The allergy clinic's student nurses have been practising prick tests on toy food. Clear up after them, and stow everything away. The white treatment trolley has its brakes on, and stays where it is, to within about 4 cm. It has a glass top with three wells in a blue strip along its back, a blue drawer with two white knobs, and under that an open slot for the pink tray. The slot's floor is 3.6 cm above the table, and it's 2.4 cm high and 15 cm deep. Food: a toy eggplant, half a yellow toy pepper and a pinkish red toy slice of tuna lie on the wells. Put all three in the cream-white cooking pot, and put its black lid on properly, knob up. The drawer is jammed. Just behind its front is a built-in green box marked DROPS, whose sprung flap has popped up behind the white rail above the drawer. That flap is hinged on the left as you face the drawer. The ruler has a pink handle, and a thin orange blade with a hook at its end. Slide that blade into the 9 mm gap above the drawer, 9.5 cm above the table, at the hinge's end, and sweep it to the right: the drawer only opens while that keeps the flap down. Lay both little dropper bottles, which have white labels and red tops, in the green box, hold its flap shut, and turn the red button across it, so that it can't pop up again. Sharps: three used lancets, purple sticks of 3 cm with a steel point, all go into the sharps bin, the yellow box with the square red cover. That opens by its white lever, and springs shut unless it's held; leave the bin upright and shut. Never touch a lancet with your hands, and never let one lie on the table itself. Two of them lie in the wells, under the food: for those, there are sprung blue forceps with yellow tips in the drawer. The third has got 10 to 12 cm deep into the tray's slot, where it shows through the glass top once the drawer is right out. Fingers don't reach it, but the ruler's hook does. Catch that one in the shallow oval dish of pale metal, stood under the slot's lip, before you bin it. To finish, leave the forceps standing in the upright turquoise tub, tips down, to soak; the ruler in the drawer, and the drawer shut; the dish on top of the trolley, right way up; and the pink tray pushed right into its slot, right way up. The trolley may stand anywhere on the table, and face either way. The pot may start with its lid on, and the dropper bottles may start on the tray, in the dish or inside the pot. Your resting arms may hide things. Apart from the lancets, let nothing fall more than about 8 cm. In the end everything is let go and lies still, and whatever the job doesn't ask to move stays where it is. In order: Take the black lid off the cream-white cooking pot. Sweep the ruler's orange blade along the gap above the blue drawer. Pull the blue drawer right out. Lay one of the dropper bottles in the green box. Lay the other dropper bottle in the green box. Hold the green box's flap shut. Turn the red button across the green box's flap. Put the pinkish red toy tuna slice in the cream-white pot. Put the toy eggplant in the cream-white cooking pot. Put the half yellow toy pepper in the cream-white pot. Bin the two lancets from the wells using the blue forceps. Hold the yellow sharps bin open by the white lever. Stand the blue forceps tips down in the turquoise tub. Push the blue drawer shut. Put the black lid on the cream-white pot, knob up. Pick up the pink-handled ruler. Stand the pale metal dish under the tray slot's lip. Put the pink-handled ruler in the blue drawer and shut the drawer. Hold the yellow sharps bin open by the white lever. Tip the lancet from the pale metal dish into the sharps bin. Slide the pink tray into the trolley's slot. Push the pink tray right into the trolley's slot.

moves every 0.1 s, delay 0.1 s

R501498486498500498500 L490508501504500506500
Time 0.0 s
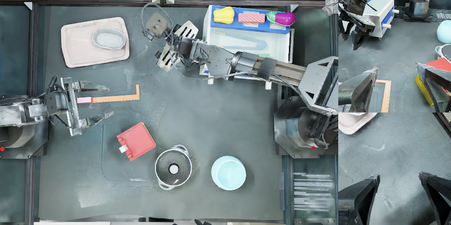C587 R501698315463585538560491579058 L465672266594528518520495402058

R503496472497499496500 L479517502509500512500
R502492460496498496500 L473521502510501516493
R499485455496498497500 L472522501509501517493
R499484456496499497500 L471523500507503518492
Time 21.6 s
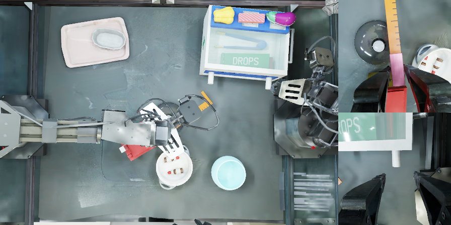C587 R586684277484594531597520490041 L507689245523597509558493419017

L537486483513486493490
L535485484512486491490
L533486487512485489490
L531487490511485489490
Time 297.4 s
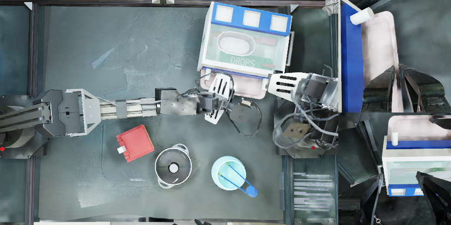C587 R578663279505596526401501516049 L557702275568570520480544412004

hold
L500501502
L500501502
L500501502
hold
L500500501500499500514
L500500501500499500514
L500500501500499500510
hold
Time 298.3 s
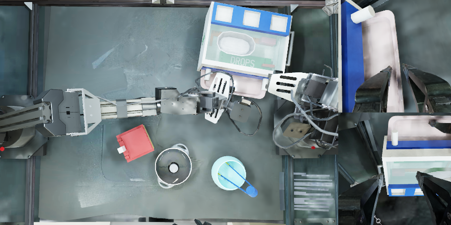C587 R578663279505596526401501516049 L557703276568571520481544412015

L501499498
hold
hold
hold
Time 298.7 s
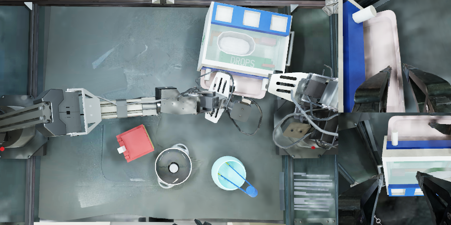C587 R578663279505596526401501516049 L557702276568571521482544412016

L500500497
L499486494
L499471489500501498500
L492467484
L485463479500501497500
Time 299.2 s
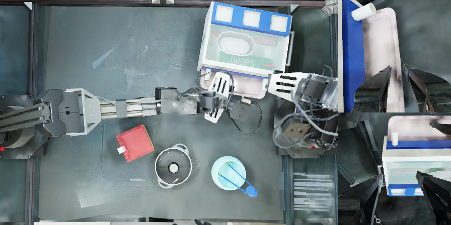C587 R578663279505596526401501516049 L556700275567571521482543412016

R494513496 L473472484
R487525492499500499500 L467477489
R483533489 L463482495
R484534488 L462483497
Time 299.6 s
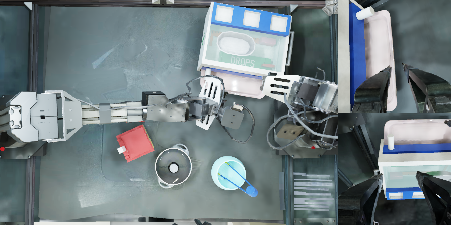C587 R574668277505596526401500517049 L546694271568571521482543412016

R485534489 L461484497
R485534489 L461485497
R485533489 L461487497
R485533489 L460488498
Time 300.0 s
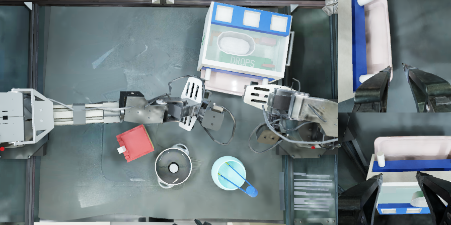C587 R567679274505597525401501517049 L533690270568570520482543412016

R485533489 L460489497
R485533489 L460490498
R485533489 L460489499
R487532490 L460488500
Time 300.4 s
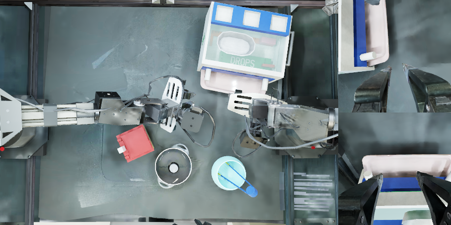C587 R560689270506597525402501517049 L520686269569570520482544412016

R493522493 L472492500
R496520495 L475494502
R497519497 L476496501
R497520498 L475496501
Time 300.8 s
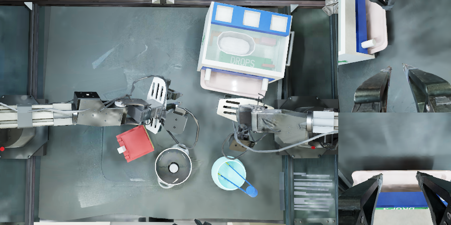C587 R556696268506597526401501517049 L512683269569569520482544412016

R500516498 L480498502
R503514500 L487501502
R505513502 L492503502
R506512502 L495504501
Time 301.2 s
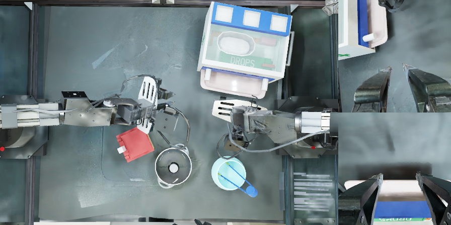C587 R554701268506597526401501517049 L508681269569569520482544412016

R506510502 L495504501
R505509504501501500500 L496505502
R504509505 L496506501
R504509506501501501500 L498506502500500502500
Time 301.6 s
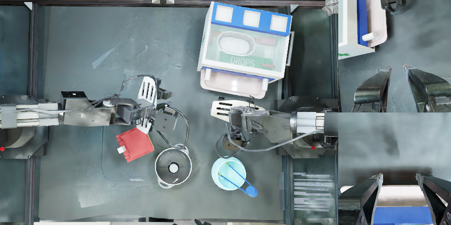C587 R554704269505596526401500516049 L507681269569569520482544412016

R505506505 L498506501
R506504503 L498506501
R507502502 L499505502
R507502502 L499504502
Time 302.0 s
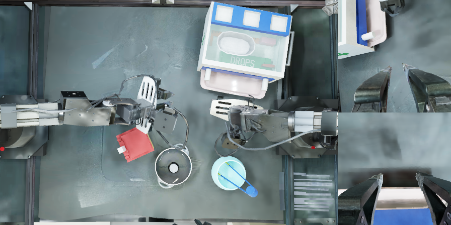C587 R553705269504596527401499516049 L507681269569570520481544412016

R507502502 L499504502
R507502502 L499504501
R506501501 L499504500
R503500501 L499504500
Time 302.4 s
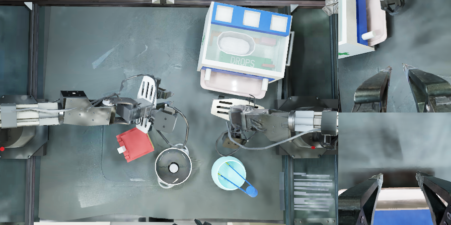C587 R555706270505596527401500517049 L507682269569570520481544412016

L499504500
L499503500
hold
hold
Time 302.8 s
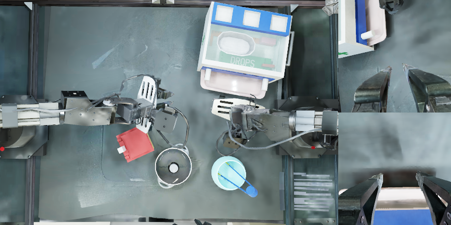C587 R555706270505596527401500517049 L507682269568570520481543412016

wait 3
R502499508504500499500
R503499518508500499500
R504499523510500498500
R506500525511500497500
R506500525511500497500
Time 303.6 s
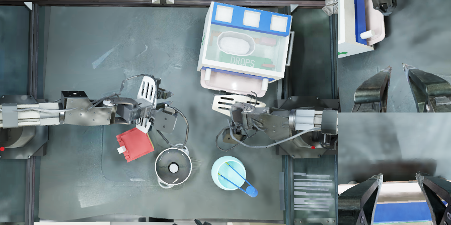C587 R556705276505593535402498518049 L507682269568570520481543412016

R506501525511499497500
R504502517507499497500
R504502515506499497500
R504501515507500497500
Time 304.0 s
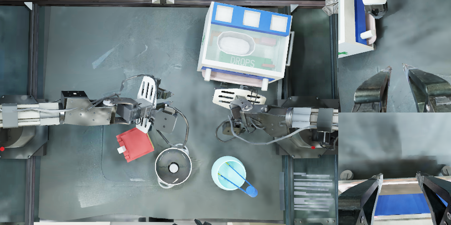C587 R557705283507589546402498517049 L507682269568570520481543412016

R504501516507500497500
R504501511505499498500
R504501509504499498500
R504502509504500498500
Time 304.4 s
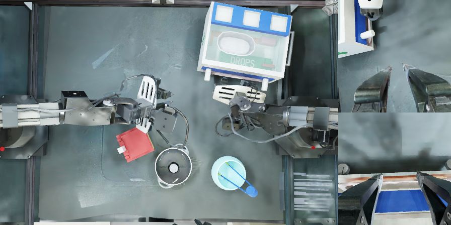C587 R558704287508585552402498517049 L507682269568570520481543412016

R503502509504500498500
R503501510504500497500
R504501509504500497500
R503501509504500498500
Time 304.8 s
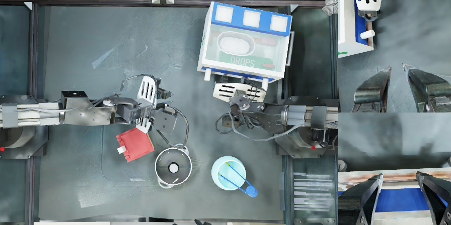C587 R558705290508583555402498518049 L507683269568570520481543412016

R504501508503500498500
R505501508502499497500
R504500508502499497500
R505500508502499497500
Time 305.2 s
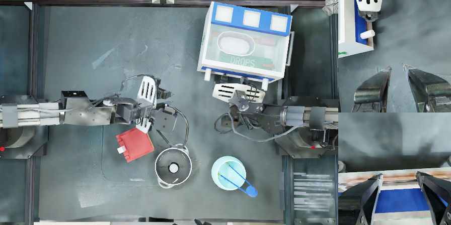C587 R558705290508583556402497518049 L507683269568570520481543412016

R504500507502499498500
R505501507502499497500
R505500508501500497500
R504500507
R505500508501500497500
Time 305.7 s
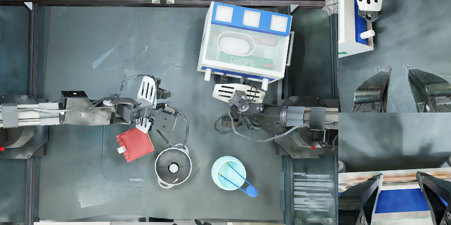C587 R558705290508582556402498517049 L507683269568570520481543412016

R506500508
R506501507
R506501507
R505500508
R502499496
R499499484
R499499485
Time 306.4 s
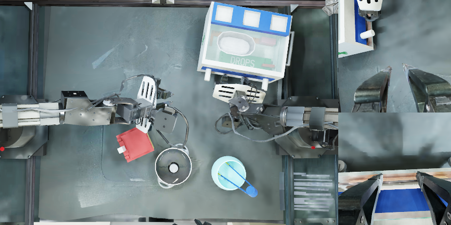C587 R559705289510582556402499519049 L507683269568570520481543412016

R493490481501498500500
R491481480501499502500
R492473480501499502500
R495471483500499500500
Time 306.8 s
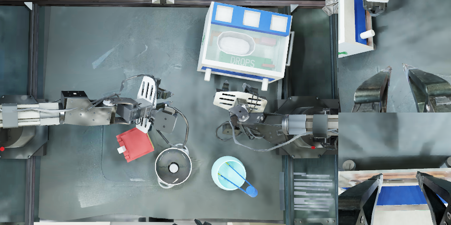C587 R558700282510581557402499519049 L507683269568570520481543412016

R496480490
R495489495
R495495497
R494497497
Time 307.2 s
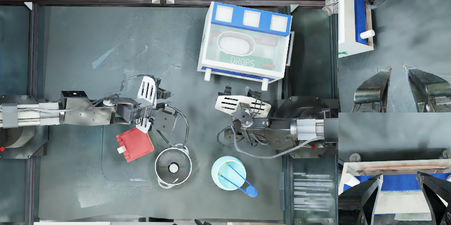C587 R559696280511582557402500519049 L507683269568570520481543412016

R494497498
R494497498
R495498498
R497499499
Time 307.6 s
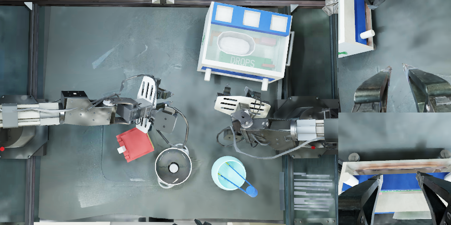C587 R557695280510582557402500518049 L507683269568570520481543412016

hold
hold
hold
hold
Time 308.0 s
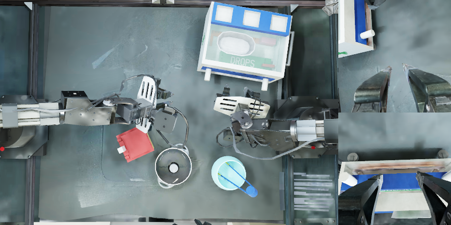C587 R557695280510582557402499518049 L507683269568570520481543412016

hold
hold
hold
hold
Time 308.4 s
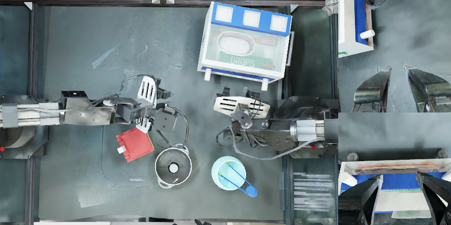C587 R557695280510582557402499518049 L507683269568570520481543412016

hold
hold
hold
hold
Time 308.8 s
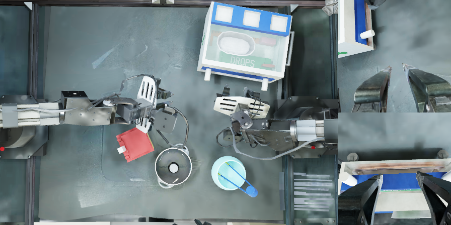C587 R557695280510582557402500518049 L507683269568570520481543412016

hold
hold
hold
hold
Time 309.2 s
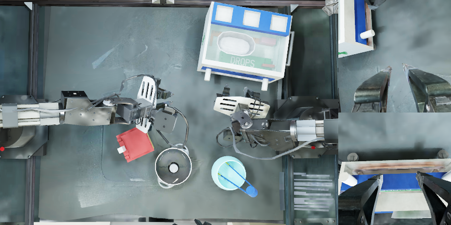C587 R557695280510582557402500518049 L507683269568570520481543412016

done
